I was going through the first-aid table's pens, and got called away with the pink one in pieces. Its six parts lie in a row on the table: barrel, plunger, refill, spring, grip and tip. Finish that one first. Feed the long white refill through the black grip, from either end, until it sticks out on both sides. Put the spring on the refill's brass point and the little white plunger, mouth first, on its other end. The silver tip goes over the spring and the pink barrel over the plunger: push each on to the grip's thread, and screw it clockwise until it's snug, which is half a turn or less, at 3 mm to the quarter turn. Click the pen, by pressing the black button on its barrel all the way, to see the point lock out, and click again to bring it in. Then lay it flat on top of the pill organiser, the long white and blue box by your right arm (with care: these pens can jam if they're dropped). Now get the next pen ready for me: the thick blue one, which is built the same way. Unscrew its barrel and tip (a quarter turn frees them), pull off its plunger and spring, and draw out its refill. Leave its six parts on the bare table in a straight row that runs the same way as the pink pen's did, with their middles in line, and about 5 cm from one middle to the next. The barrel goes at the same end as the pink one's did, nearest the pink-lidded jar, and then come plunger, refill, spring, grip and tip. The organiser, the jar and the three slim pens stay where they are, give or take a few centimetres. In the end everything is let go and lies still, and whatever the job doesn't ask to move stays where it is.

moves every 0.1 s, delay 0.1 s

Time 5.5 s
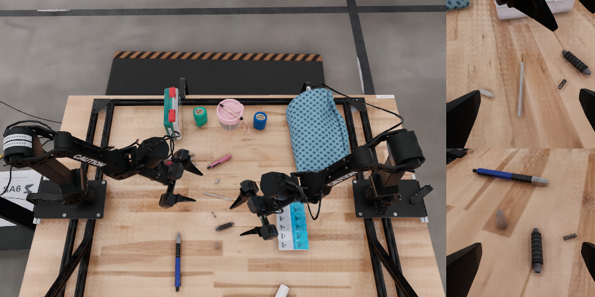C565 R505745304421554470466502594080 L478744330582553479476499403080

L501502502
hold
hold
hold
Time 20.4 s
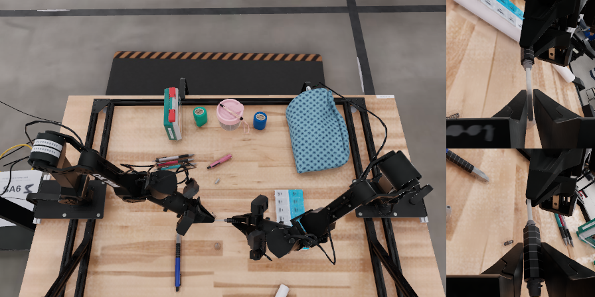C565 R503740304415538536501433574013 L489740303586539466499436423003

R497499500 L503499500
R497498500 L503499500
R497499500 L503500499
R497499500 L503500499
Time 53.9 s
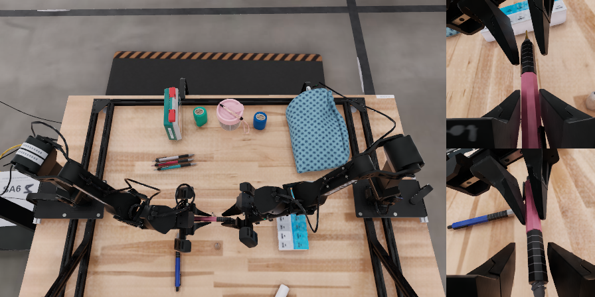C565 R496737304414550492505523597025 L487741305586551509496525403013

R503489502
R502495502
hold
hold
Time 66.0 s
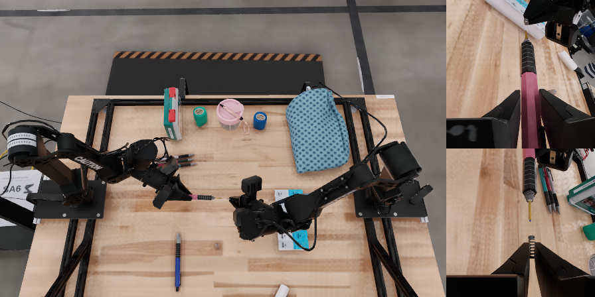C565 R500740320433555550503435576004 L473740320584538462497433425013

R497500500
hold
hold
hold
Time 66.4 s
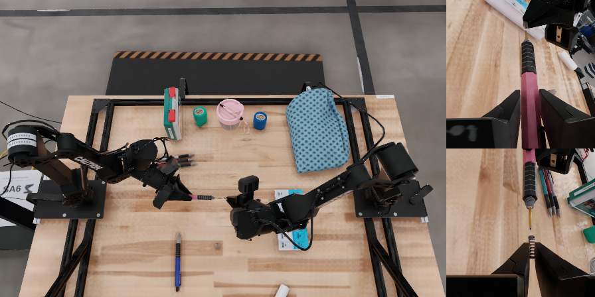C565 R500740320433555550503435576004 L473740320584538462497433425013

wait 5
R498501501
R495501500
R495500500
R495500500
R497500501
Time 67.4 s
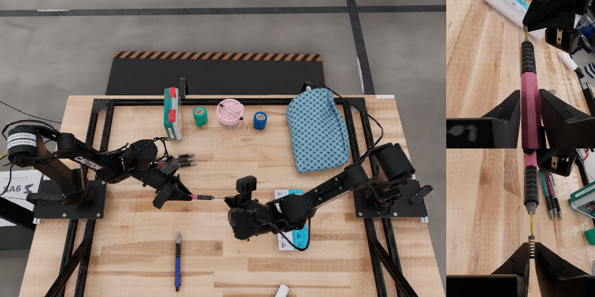C565 R498740320433555550503435576004 L473740320584538462497433425013

R497500501
R496500500
R496500501
R496500501
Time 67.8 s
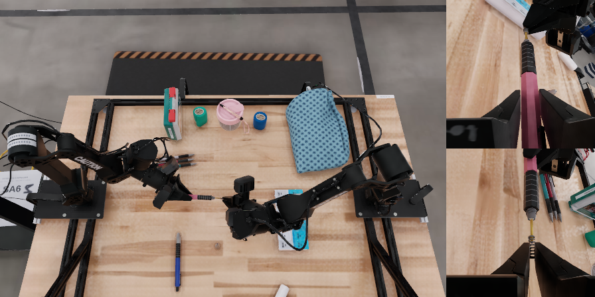C565 R496740320433555550503435576004 L473740320584538462497433425013

R497501501
R497500500
hold
R499500500
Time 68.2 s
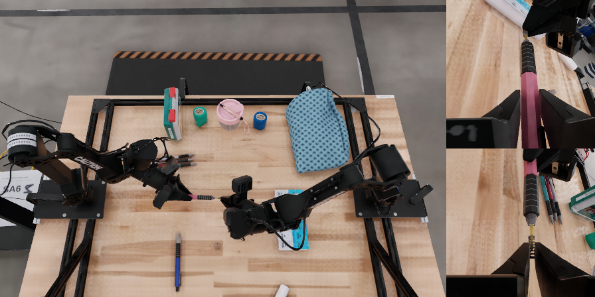C565 R495740320433555550503435576004 L473740320584538462497433425013

R498500500
R498501500
R497500500
R497500501
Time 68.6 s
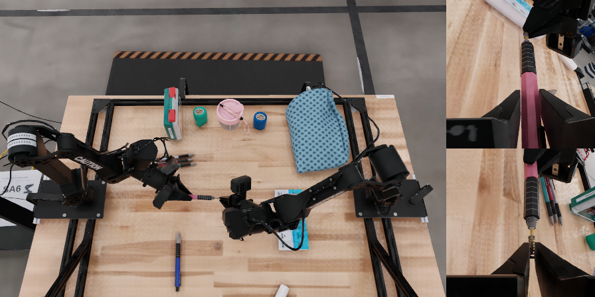C565 R494740320433555550503435576004 L473740320584538462497433425013

R498500500
R498501500
R497501500
R497500501
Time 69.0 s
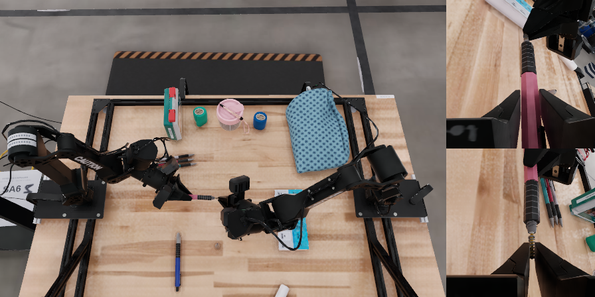C565 R493740320433555550503435576004 L473740320584538462497433425013

hold
hold
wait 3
R500499500500500500527
R500499500500500500527
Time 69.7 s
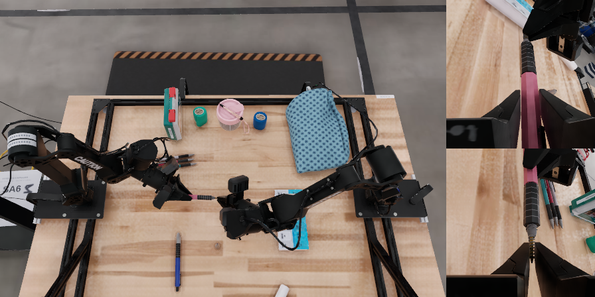C565 R493740320433555550503435576009 L473740320584538462497433425013

R500500500500500500521
hold
hold
hold
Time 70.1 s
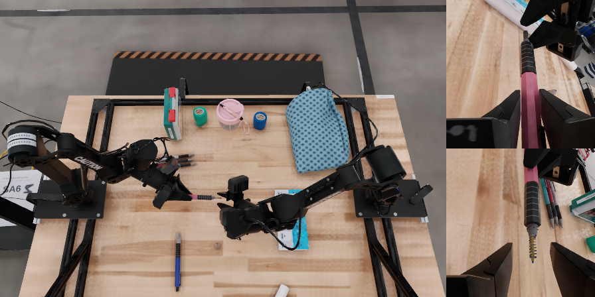C565 R493740320433555550503435576030 L473740320584538462497433425013

hold
R504497497
R508494494
R509491492
R508492493
R505496497
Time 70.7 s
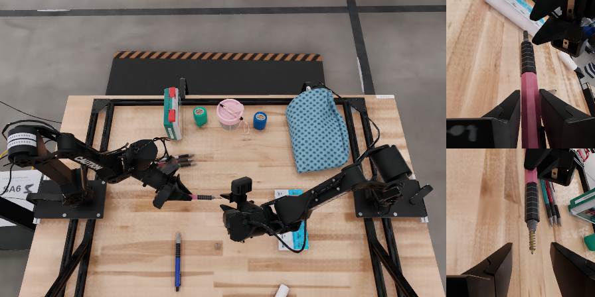C565 R496737318433555549503435576030 L473740320584538462497433425013

R501499499
hold
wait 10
R499501499
R496502495496500499500
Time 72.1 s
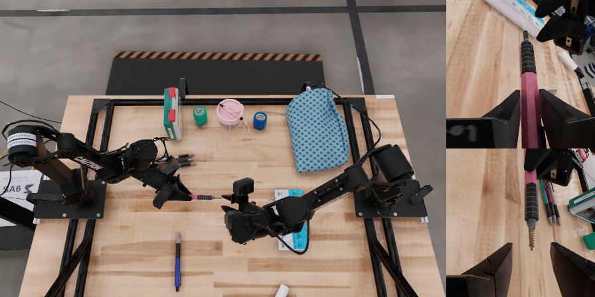C565 R496737317433555550503435576030 L473740320584538462497433425013

R491504490492501498500
R487507486488502497500
R484509482485504496500
R484510479482505495500
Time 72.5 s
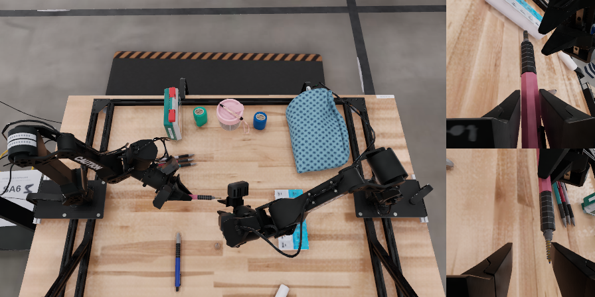C565 R491740312437564543504447585030 L473740320584538462497433425013

R485511477481507494500
R488512475480509493500
R492511475479511491500
R496511475479512490500
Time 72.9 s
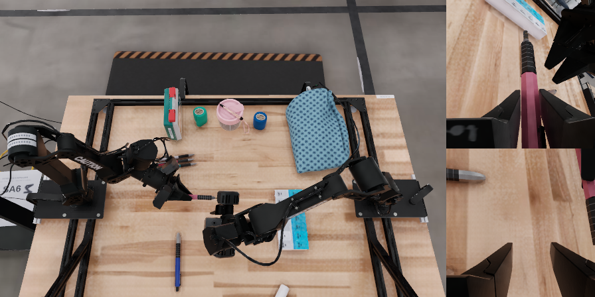C565 R487745303449580531512470595030 L473740320584538462497433425013

R500510477480514489500
R503507478481515489500
R507506480483515488500
R508505482485515489500
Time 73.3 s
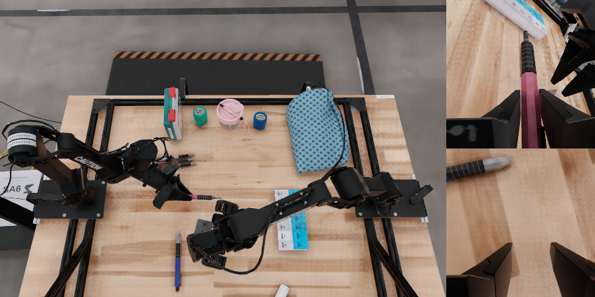C565 R488748294468593518530492595030 L473740320584538462497433425013

R510504484488514490500
R510502488491512491500
R507500491493509493500
R505500494496505496500
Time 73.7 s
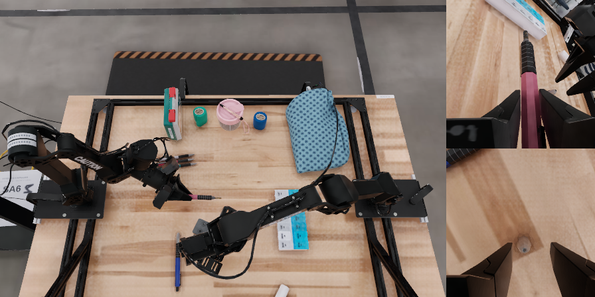C565 R491749289483598510546499589030 L473740320584538462497433425013

R502500498498502498500
hold
hold
hold
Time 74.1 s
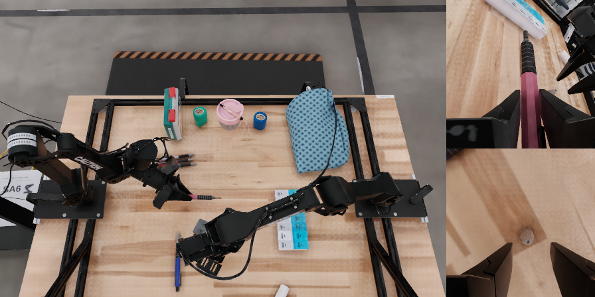C565 R492749289485598509548499588030 L473740320584538462497433425013

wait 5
R498506500502500502500
R497511500503499503500
R497515500503499504500
R498510499502499503500
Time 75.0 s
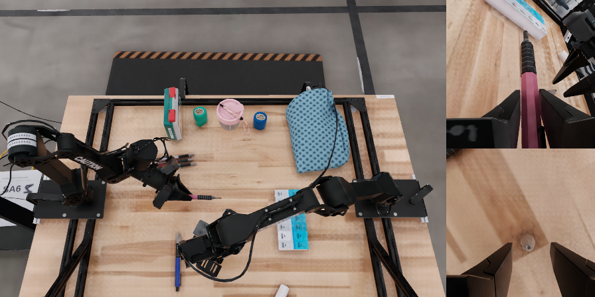C565 R491753289482598511546498589030 L473740320584538462497433425013

R499510500
R499511499
R500509501
R501508500
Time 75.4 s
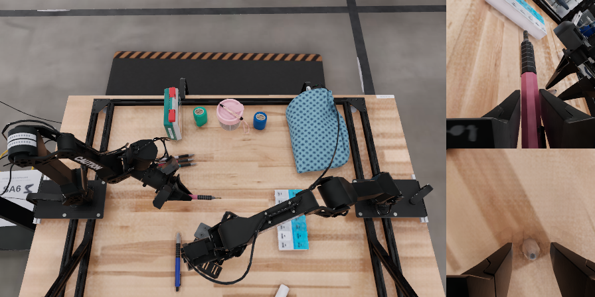C565 R491757289480597512546498589030 L473740320584538462497433425013

R500507500
R499505500500500500470
R500503500500500500470
R500500500500500500482
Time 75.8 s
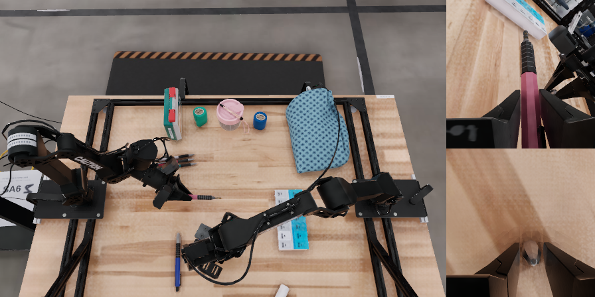C565 R491759289480597512546498589014 L473740320584538462497433425013

R500500500500500500487
R500499499500500500487
R500500499500500500487
R500494501
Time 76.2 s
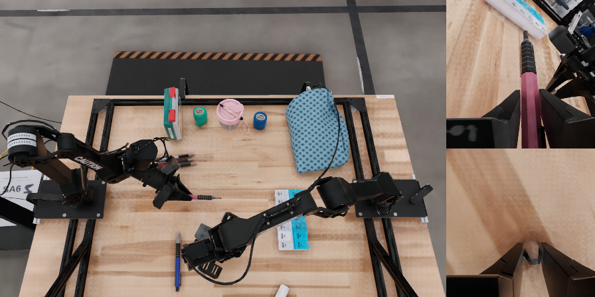C565 R491758289480597512546498589014 L473740320584538462497433425013

R500488501500499501490
R500484500
R500484500
R501485500501499500490
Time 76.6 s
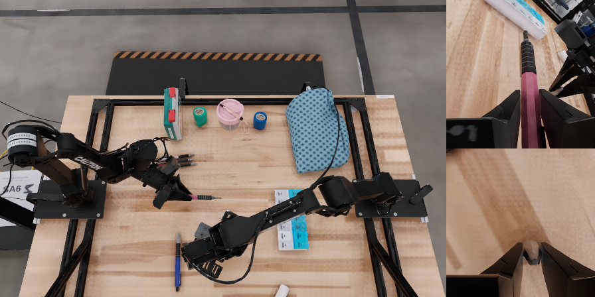C565 R491753289480597512545499589014 L473740320584538462497433425013

R502485502504497504490
R503485503505494507490
R504486503506493508490
R503491502504495505490
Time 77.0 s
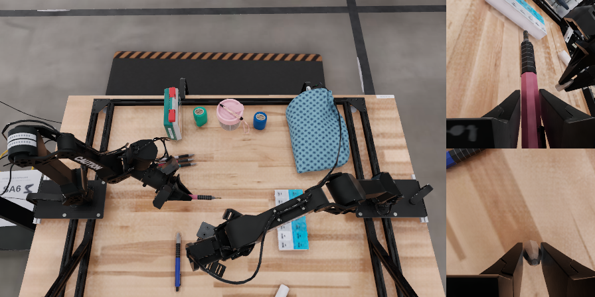C565 R492748289471595515539497592014 L473740320584538462497433425013

R503490503506494508490
R505488504508491511490
R503492503507493508490
R504493502507493508490
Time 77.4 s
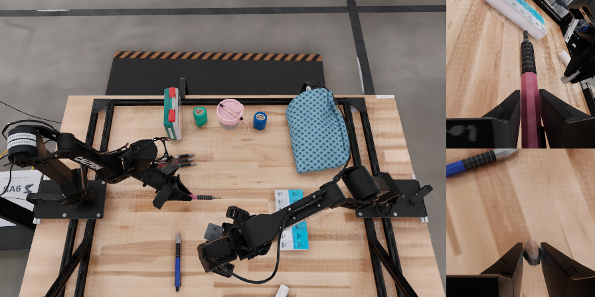C565 R493743290458589520529493595014 L473740320584538462497433425013

R505490504508491511490
R506489505510489513490
R505487504510489513490
R506488504510489513490
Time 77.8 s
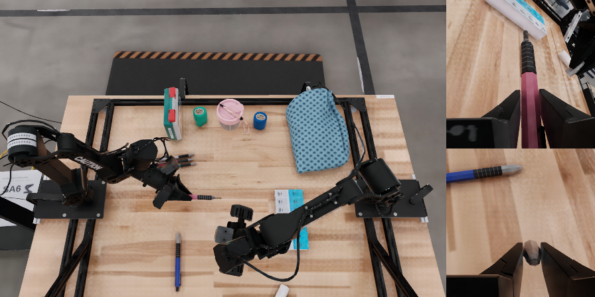C565 R495740292442579523518485597014 L473740320584538462497433425013

R506488504511489513490
R506489505510489513490
R506489504510489513490
R507488504510489513490
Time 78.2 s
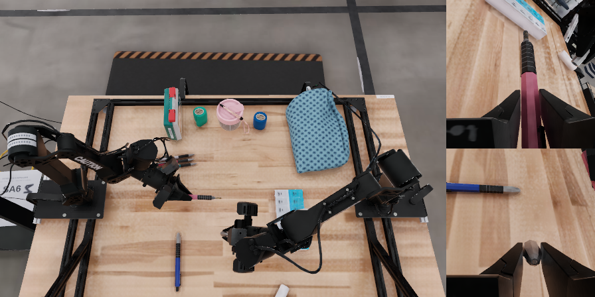C565 R497735294426563521506475597014 L473740320584538462497433425013

R507488504511489513490
R506488504511488513490
R506489504510489513490
R507488504510489514490
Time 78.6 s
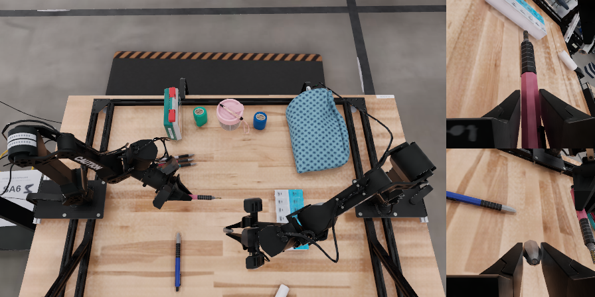C565 R499730295412546515495461592014 L473740320584538462497433425013

R507489504510489513490
R507488503510489513490
R506487503510489513490
R507488503510489513490
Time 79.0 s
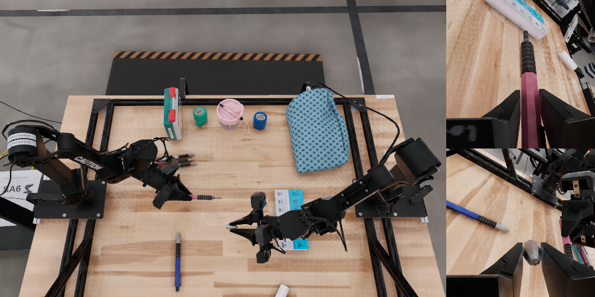C565 R501725296404527505490449585014 L473740320584538462497433425013

R507489503510488513490
R507488503510488513490
R507488504510489513490
R504494501506493508490
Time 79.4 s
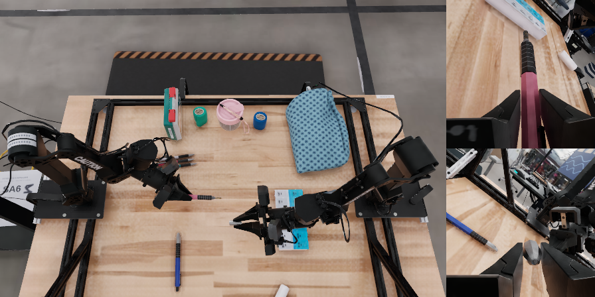C565 R504720298401509492488436576014 L473740320584538462497433425013

R501499500502498503490
R500501499
hold
hold
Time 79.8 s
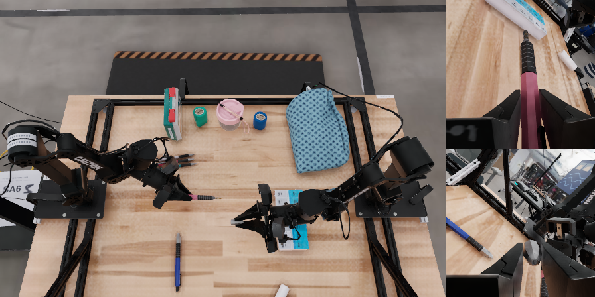C565 R504720297401507489487434574014 L473740320584538462497433425013

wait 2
L502499497500500499490
L505496490501499497490
L509491481502499493490
L510488473501499491490
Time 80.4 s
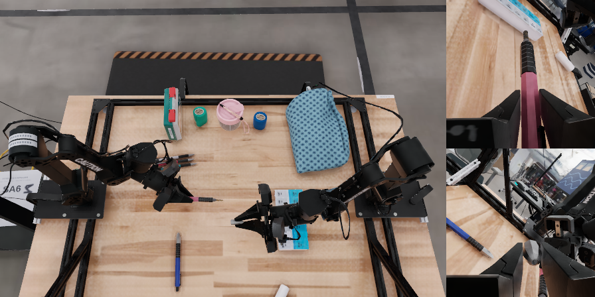C565 R504720297401507489487434574014 L475738316586535463494435424013

L510482467499499488490
L506480465497499488490
L502479467496499488490
L499483474496499491490
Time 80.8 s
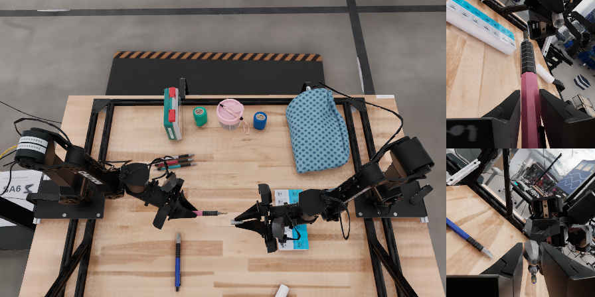C565 R504720297401507489487434574014 L478731303591520463484435425013

L499489483497500494490
L499496493
hold
hold
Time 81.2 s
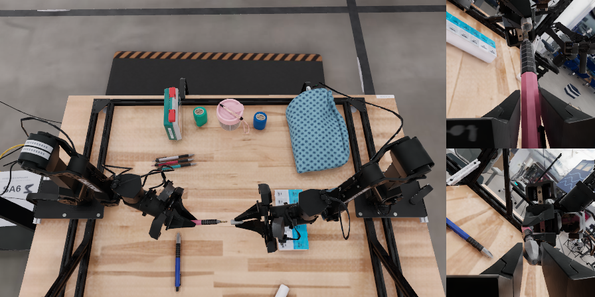C565 R504720297401507489487434574014 L478728298592513463480435427013

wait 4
L501500501
R498500500 L502500500
R497501501 L502499499
R498500500 L502499499
R499501500 L502498499
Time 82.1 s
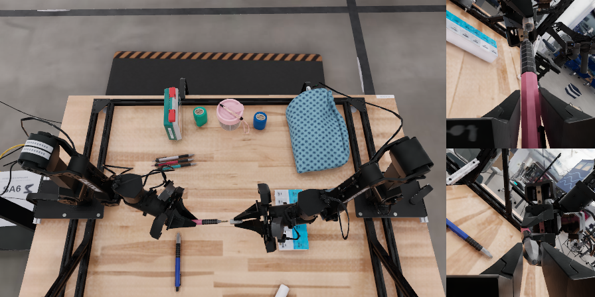C565 R504720298401507489488434574014 L478728298592514463480435427013

R499500500 L502498499
L501498499
hold
hold
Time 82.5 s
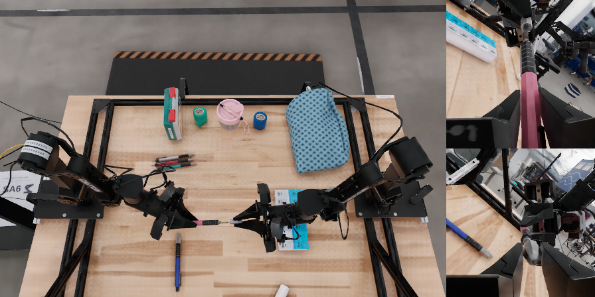C565 R503720298401507489488434574014 L478728298592514463480435427013

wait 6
L502500500
L504499500
L503499500
L502500500
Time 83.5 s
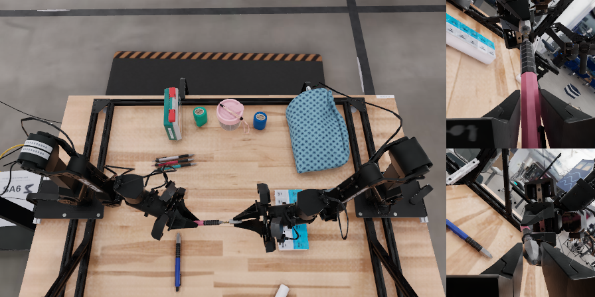C565 R503720298401507489488434574014 L480727298592514463480435427013

L503499500
L503498500
L503499500
L503499500
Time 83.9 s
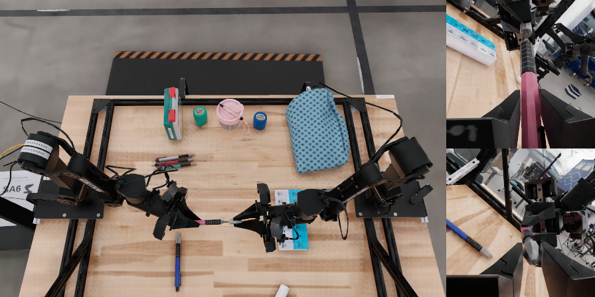C565 R503720298401507489488434574014 L481727298592514463480435427013

L503499500
L503500500
L503500500
L503500500
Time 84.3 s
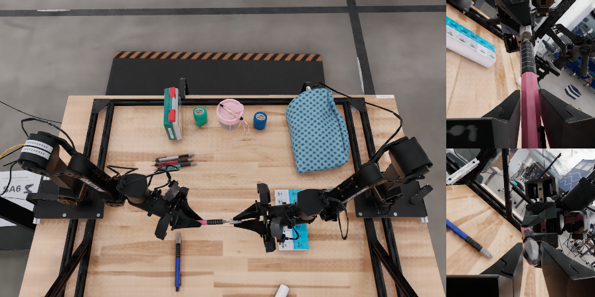C565 R503720298401507489488434574014 L482726298592514463480435427013

L504499500
L503499500
hold
hold
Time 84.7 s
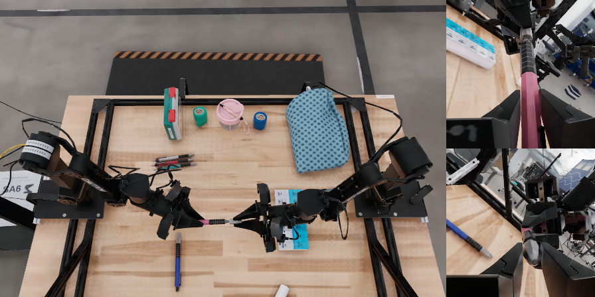C565 R503720298401507489488434574014 L483726298592514463480435427013

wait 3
L501500499
L503499499
L504500499
L503500500
L503499500
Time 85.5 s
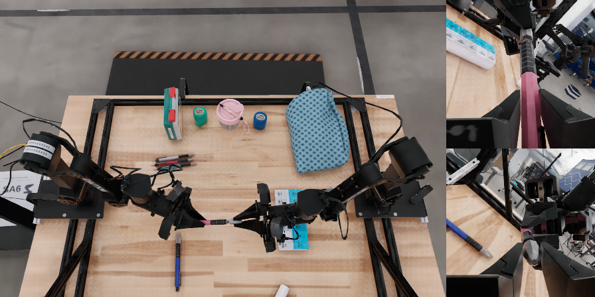C565 R503720298401507489488434574014 L484726298592514463480434427013

L503499500
L503499500
L503500501
L503500500
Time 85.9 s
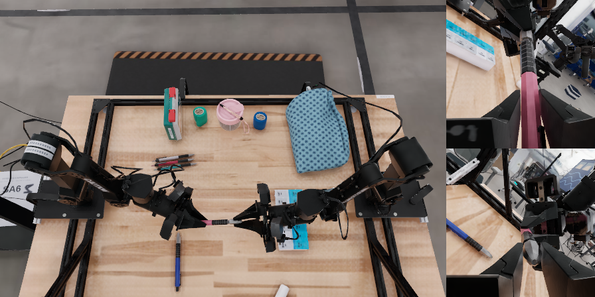C565 R503720298401507489488434574014 L485726298592514463480434427013

L502499499
L502499500
L503498500
L503498501
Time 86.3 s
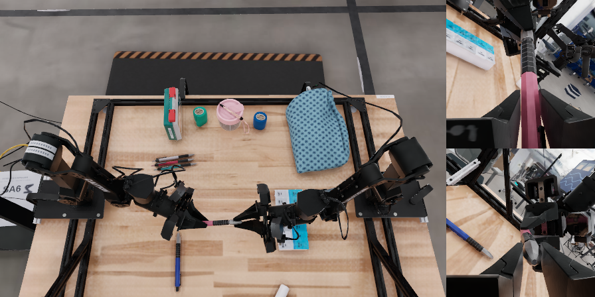C565 R503720297401507489487434574014 L486726297591514462480434427013

R499500500493502500490 L503498501507498500490
R499499501485504501490 L502498501513495499490
R499499501480504502490 L502498501517494499490
R499499501479504502490 L502498502518495498490
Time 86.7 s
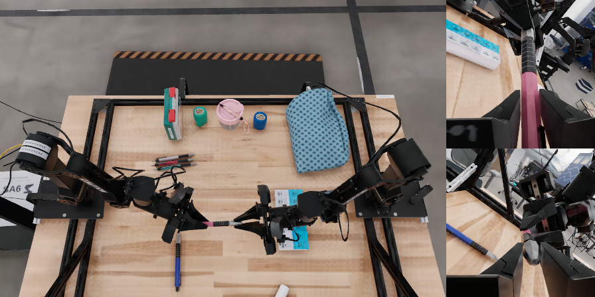C565 R503720297400504491490447584014 L486726297593520468483446418013

R499499501480504501490 L502498502518495498490
R499498501480505501490 L502498502517495499490
R500499501480505501490 L502497501517495499490
R499499501480505502490 L502498501517495499490
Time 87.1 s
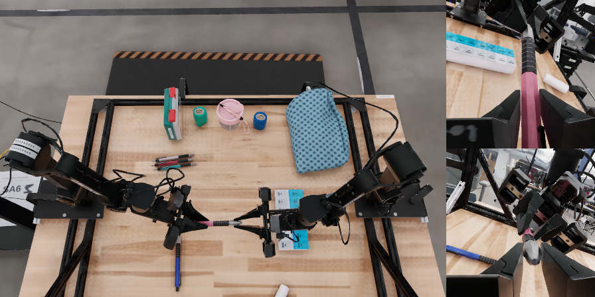C565 R503720297400502498497472596014 L486727297594526478487468406013

R499499501480505502490 L502498502518494498490
R499499502480505501490 L502498501518495498490
R500498502480504501490 L502497500517495499490
R499499501480504501490 L502497501517495499490
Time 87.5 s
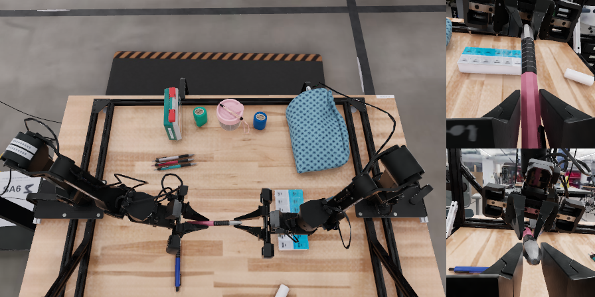C565 R503720297400501504504499600014 L486727298596528491493493401013

R499500502480505502490 L502497501517495499490
R499499501480505502490 L501498501518495499490
R499499501480504501490 L502498501517495498490
R499499501480505501490 L502498501517495498490
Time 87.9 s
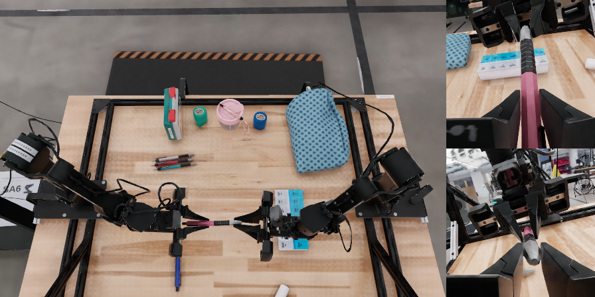C565 R503720298401502511511526596014 L486727298596527504499518402013

R499499501480505502490 L502498501517495499490
R499497501480504502490 L502497501517495499490
R499498501480504502490 L501498500517495499490
R499498501480505502490 L501499500518495499490
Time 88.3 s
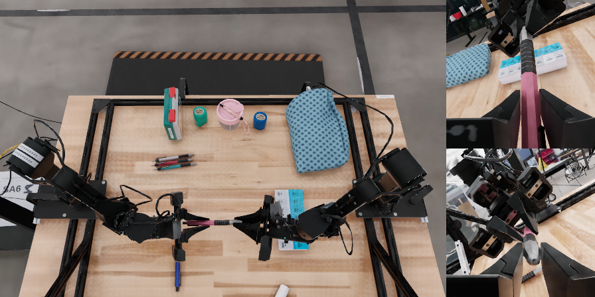C565 R503720298402505517517551584014 L487726299596524516505542409013

R500498500479505502490 L502497501517495499490
R499498501479504501490 L502497501517495499490
R499498501480504501490 L501498500517496499490
R499498500480504502490 L501498500518496499490
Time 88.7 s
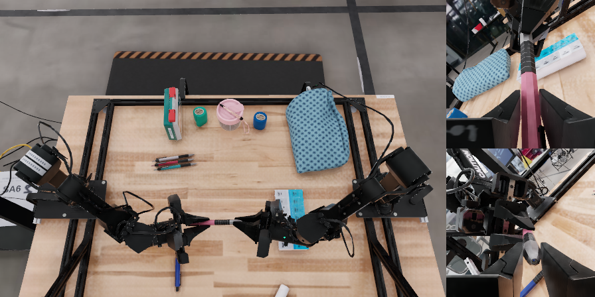C565 R503720298403509523522572566014 L487726299595518527511562423013

R499498499488502502490 L502498499510498499490
R499499501496501501490 L502498499503499499490
hold
L501499499
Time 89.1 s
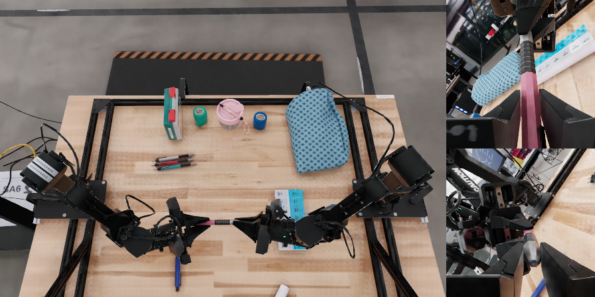C565 R503720298404511524523579557013 L487726299594514531512570429013

L501498499
hold
L501499499
hold
R499498500 L501498499
hold
L501499499
R499498500
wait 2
R499498501
L501499499
hold
R499499500499500500518
R500500500500500500518 L501498500
R500498501500500501515 L501499499
hold
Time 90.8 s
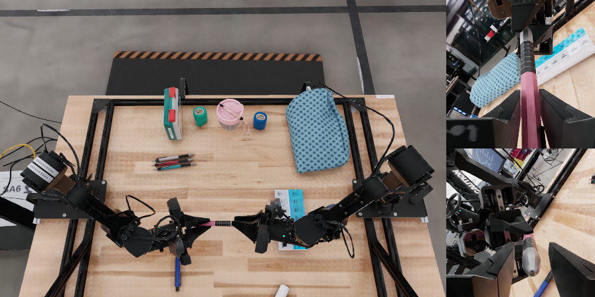C565 R503719299404510524522580556029 L487725299595514529512569429013

hold
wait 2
R498501500504495496500
R496501500509490492500
R494502500511487490500
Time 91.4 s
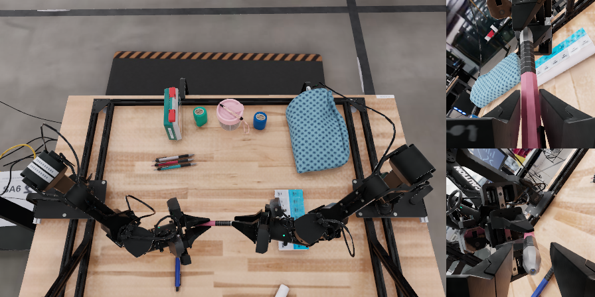C565 R502720298403514518522575562029 L487725299595514529512569429013

R494501500511487490500
R495500499511487490500
R495500499511488490500
R495501499511489489500
